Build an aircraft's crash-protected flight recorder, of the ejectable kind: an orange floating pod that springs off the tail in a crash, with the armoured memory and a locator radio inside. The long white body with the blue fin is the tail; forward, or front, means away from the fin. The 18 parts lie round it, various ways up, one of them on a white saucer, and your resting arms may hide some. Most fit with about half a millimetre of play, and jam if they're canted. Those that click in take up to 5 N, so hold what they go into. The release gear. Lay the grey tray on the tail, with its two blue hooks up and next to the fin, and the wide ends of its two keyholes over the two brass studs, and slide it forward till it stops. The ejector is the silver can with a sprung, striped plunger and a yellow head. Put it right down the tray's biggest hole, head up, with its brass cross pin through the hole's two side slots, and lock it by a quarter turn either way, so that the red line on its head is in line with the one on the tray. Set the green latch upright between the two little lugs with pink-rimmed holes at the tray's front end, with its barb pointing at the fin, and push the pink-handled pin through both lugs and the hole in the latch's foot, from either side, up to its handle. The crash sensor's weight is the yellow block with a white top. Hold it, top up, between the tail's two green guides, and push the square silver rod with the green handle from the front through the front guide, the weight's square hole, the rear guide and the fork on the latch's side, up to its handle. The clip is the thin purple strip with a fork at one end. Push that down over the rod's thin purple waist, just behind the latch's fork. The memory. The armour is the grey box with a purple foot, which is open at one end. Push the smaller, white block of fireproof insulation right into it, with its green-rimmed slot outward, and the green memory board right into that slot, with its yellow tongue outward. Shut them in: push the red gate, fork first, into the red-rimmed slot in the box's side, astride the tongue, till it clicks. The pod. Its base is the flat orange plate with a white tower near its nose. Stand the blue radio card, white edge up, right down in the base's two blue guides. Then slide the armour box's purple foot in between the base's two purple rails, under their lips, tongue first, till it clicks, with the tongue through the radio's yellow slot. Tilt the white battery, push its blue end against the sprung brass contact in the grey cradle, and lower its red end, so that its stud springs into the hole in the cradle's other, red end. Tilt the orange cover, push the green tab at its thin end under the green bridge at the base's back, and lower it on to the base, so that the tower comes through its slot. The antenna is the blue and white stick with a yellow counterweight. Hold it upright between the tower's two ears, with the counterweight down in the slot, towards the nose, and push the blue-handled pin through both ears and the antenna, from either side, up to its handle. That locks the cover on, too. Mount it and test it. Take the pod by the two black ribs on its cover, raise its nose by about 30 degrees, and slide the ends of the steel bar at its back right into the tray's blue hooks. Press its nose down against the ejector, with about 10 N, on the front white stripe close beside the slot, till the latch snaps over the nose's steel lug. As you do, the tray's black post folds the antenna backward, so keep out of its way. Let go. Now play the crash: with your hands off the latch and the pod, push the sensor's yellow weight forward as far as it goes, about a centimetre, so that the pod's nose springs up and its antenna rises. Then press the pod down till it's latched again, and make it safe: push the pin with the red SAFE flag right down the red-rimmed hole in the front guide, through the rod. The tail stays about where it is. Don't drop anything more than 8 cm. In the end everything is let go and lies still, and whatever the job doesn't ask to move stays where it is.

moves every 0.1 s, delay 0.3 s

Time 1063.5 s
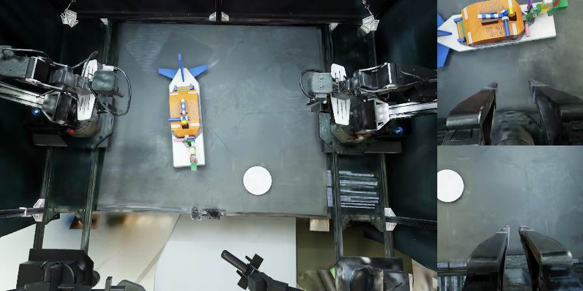C579 R561681309452588500502501600021 L431682312548588498496501400038

hold
hold
hold
hold
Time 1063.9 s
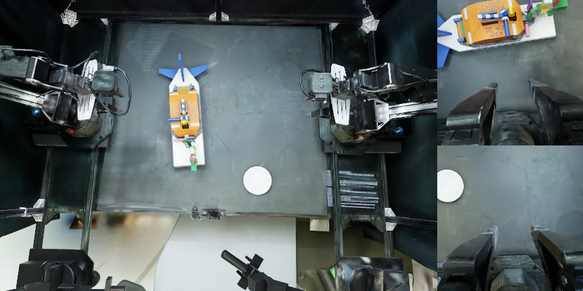C579 R561681309452588500502501600039 L431682312548588498496501400038

hold
hold
hold
hold
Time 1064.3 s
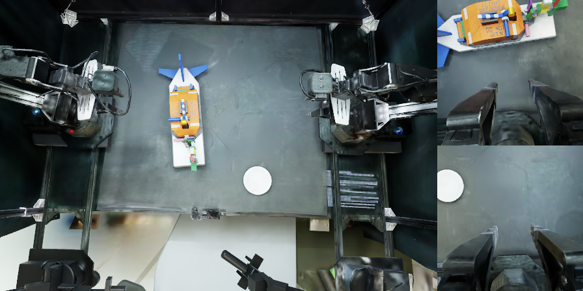C579 R561681309452588500502501600039 L431682312548588498496501400038

hold
hold
hold
hold
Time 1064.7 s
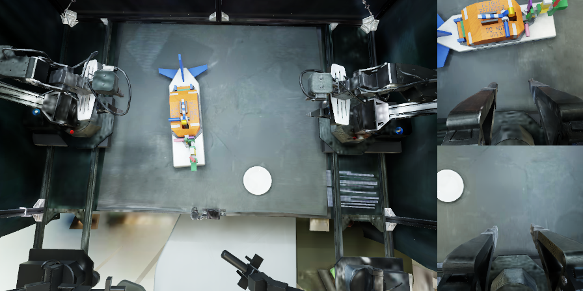C579 R561681309452588500502501600039 L431682312548588498496501400038

hold
hold
hold
hold
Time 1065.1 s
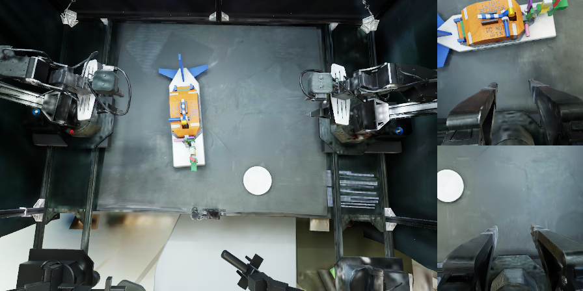C579 R561681309452588500502501600039 L431682312548588498496501400038

done
